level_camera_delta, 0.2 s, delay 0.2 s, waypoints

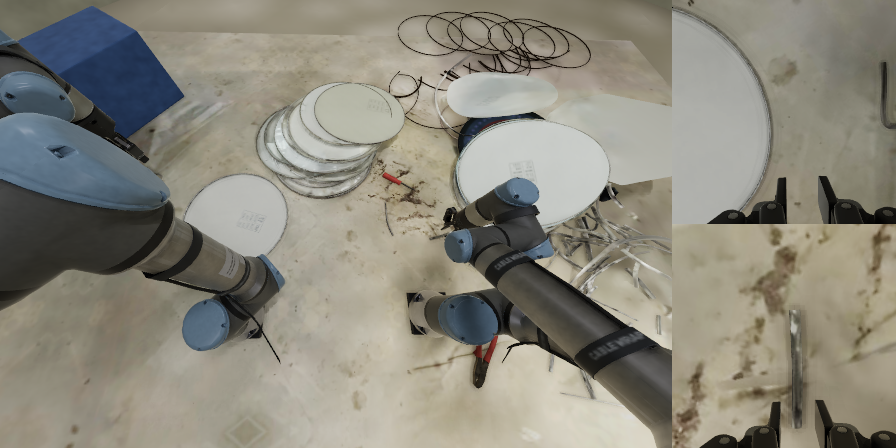R 443 707 228, 0 100 0, 28 0 -96, 27. L -623 536 419, 0 100 0, -87 0 49, 25. Camera 772, 2 94 34, 100 -2 0

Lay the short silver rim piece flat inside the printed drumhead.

R516544504500500500499 L500500500500499500501
